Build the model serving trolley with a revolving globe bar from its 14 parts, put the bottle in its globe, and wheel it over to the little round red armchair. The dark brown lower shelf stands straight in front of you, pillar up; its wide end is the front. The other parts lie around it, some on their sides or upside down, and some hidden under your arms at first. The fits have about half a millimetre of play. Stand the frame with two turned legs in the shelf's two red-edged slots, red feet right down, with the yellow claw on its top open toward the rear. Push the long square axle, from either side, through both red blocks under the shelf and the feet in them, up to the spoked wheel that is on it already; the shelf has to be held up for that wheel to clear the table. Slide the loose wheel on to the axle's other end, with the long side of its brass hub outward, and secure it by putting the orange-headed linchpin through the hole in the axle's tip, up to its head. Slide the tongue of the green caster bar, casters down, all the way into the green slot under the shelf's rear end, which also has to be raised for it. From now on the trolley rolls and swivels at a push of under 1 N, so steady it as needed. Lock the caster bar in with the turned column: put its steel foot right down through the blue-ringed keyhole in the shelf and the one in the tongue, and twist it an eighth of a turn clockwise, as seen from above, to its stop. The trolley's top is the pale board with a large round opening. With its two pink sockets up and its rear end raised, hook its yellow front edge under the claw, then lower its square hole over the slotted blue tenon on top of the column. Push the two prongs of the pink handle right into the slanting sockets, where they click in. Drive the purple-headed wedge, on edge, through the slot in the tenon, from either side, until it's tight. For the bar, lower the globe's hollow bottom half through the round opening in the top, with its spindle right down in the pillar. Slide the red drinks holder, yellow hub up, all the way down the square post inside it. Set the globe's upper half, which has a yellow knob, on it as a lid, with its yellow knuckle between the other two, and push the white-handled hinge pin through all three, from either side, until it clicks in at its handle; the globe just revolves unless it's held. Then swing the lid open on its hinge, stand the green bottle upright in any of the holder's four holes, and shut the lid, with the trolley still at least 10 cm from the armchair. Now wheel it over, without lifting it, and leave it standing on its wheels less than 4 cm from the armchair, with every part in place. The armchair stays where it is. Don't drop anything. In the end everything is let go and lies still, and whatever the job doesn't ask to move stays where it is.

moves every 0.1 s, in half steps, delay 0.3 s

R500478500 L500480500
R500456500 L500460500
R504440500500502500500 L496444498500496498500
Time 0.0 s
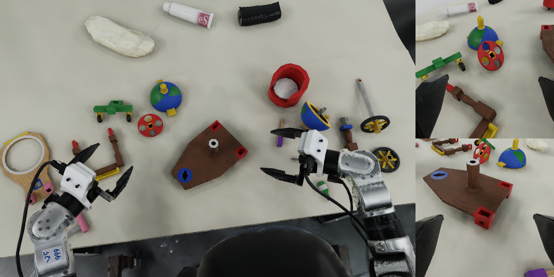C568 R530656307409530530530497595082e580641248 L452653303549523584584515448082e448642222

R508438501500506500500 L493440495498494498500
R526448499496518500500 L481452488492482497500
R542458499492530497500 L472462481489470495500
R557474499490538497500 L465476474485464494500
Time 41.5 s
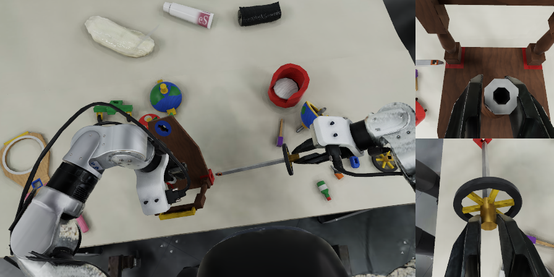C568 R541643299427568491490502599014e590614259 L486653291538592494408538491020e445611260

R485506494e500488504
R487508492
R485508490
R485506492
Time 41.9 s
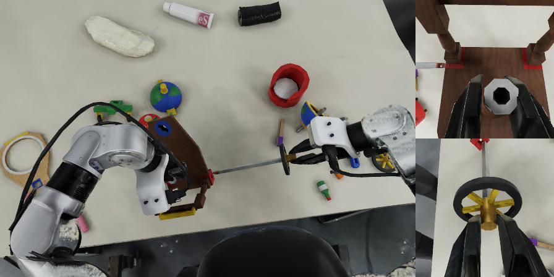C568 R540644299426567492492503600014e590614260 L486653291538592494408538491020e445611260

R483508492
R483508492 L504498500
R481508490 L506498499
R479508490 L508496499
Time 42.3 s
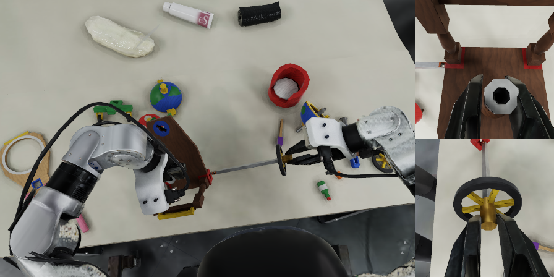C568 R538645299426567492492503600014e590613260 L485653291537593494407536490020e445611260

R500500500500500500490 L510496499501502494490
R500500500 L512496499501502494490
L512496499501504494490
R496502500 L510496499
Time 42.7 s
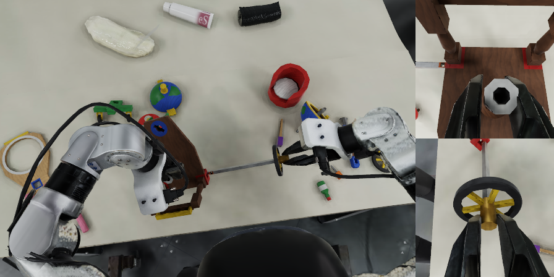C568 R537645299427568493493503600014e590614260 L484654291535593494407535489020e445611259

R496502500 L508496499
R496502500 L508496499
R500500498 L508496499
R504496496500498502490 L508496499
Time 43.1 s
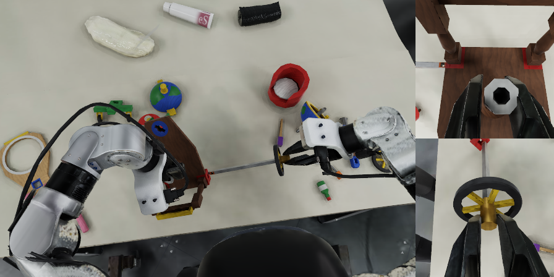C568 R538645299427568492493503600014e590614260 L484654291536593494407535489020e445611260

R504496496 L506496499
R507496495498496502490 L504496500
R509496493496496502490
R509496495
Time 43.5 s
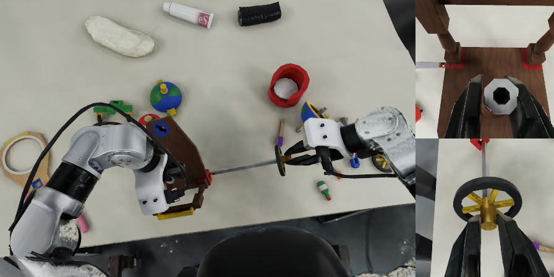C568 R538645299427568492492503600014e590613260 L485654291537593494407536490020e445611260

R503498494 L496500502
R500500496 L494502501
R498500496 L494502501
R498502496 L494502501
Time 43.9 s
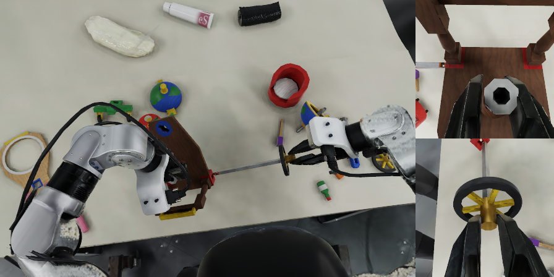C568 R540644299427567491492504600014e590613260 L486653291539592493408538491020e446611260

R498502496 L494502501
R498500496 L494502501
R498500496 L494502499
R498502496 L494504499
L496504500
L494504499
L494504499
L496504500
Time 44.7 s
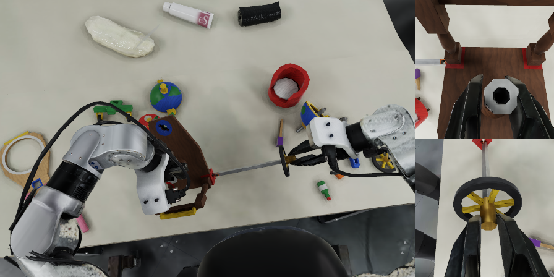C568 R540644298426567490491505599014e590613260 L486653291539592494408539491020e446611260

L496504500
L496504500
hold
hold
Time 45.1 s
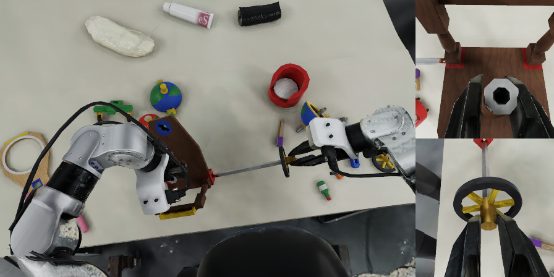C568 R540644298426567490491505599014e590613260 L486653291539592494408538491020e446611260

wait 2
R498500498
R495500495
R490500497
R490502499
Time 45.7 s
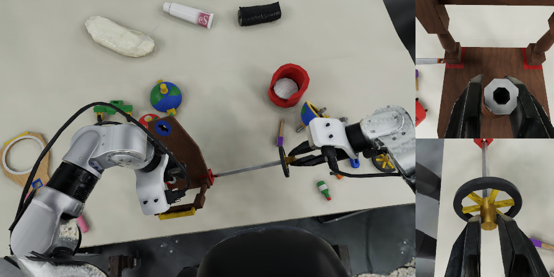C568 R540644298426567490490505599014e590613260 L486653291538592494408538491020e445611260

R490502499
R490502499
R490502499
R488502499
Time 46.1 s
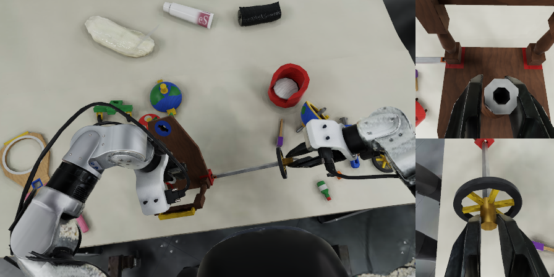C568 R538645297427567490491505599014e590613260 L486653291538592494408538491020e445611260

R488502501
R488502501
R488502499e500492504
R488502499e500492502
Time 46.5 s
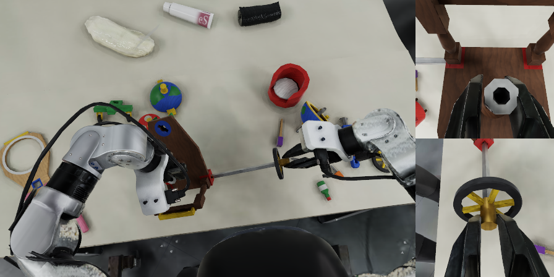C568 R537645297427567490491505599014e590613260 L486653291538592494408538491020e445611260

R486504498
R486506498
R486504498
R484504498
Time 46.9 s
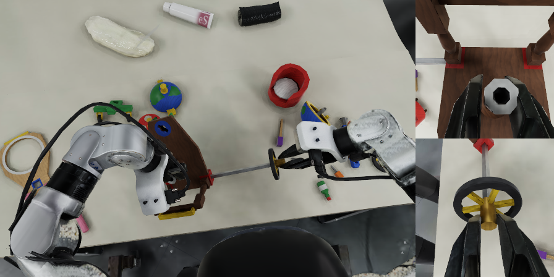C568 R535646297427567490491505599014e590613261 L486653291538592494408538491020e445611260

R484504498
R484504498
R484504500
R482504500
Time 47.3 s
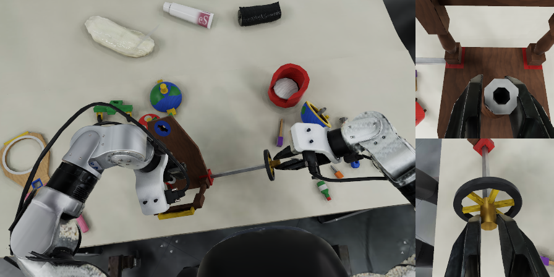C568 R533647297426567490491505600014e589614262 L485653291538592494408537491020e445611260

R482504498
R482504498
R482506498
R484504498
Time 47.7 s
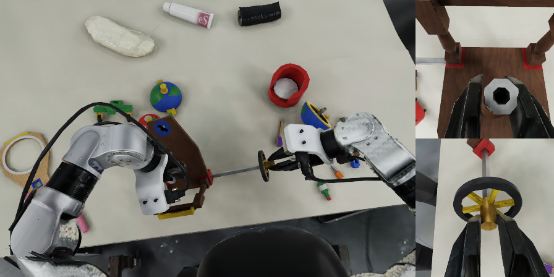C568 R530648297426567490491505600014e588615263 L485653291538592494408538491020e445611260

R484504498
R484504500
R482506500
R482506498
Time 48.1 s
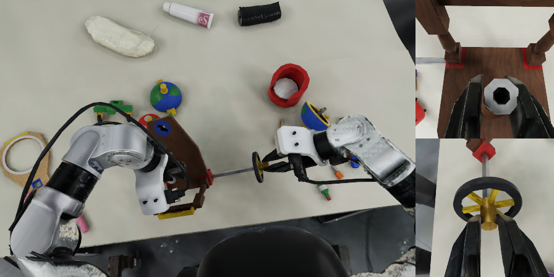C568 R527649296426567490492505600014e587616264 L485653291538592494408538491020e445611260

R484506498
R484504498
R484504498
R484504498
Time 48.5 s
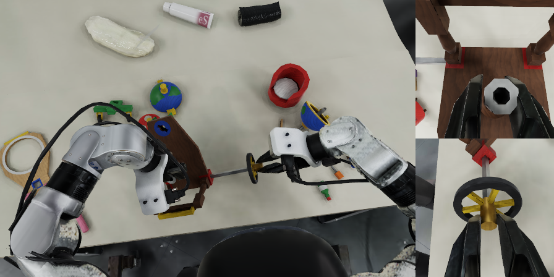C568 R525650296426567490491505599014e586617265 L485653291538592494408538491020e445611260

R484506500
R488504501
R494500499
hold
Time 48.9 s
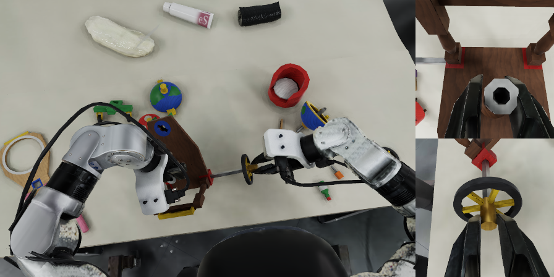C568 R522651296426567490491505599014e585618266 L485653291538592494408538491020e445611260

hold
hold
hold
hold
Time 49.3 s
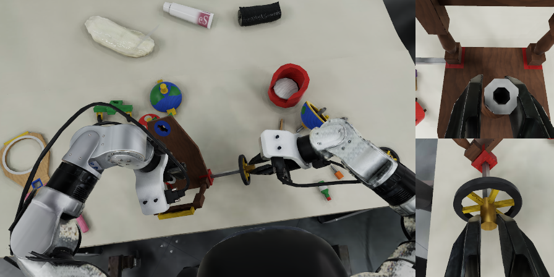C568 R521652296426567490491505599014e585618266 L485653291538592494408538491020e445611260

hold
R494502499502498500490
R488504499
R488504499
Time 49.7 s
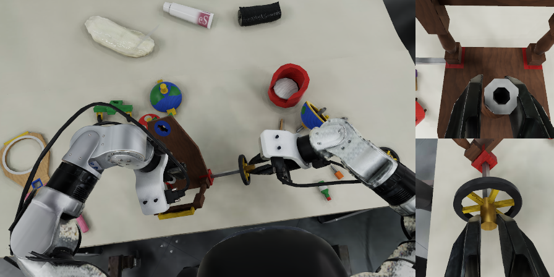C568 R521652296427567490491505599014e585618266 L486653291538592494408538491020e445611260

R486504498
R484506498502500500490
R486504498
R488504499
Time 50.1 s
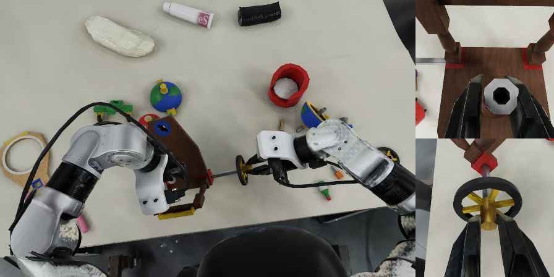C568 R520652296427567490491504599014e584619267 L486653291538592494408538491020e445611260

R486504498
R488504499
R486506498
R484506498
